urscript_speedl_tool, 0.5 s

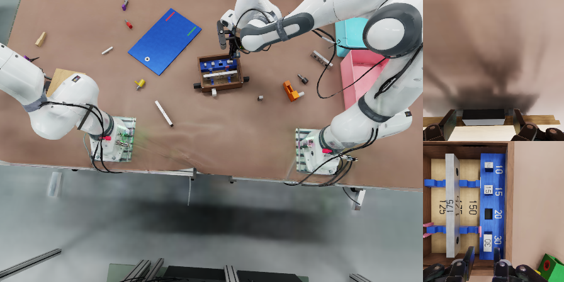R 106 929 644, -9 100 -2, -15 0 99, 26. L -835 995 510, 69 71 -13, 18 0 98, 73. Camera 1035, 0 98 22, 100 0 0

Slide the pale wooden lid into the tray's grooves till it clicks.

speedl(in_tool([0.000, -0.001, -0.001, 0.00, 0.00, 0.00]), a=5) # right
rq_move(180) # right
speedl(in_tool([0.000, 0.000, -0.001, 0.00, 0.00, 0.00]), a=5) # left
rq_move(211) # left
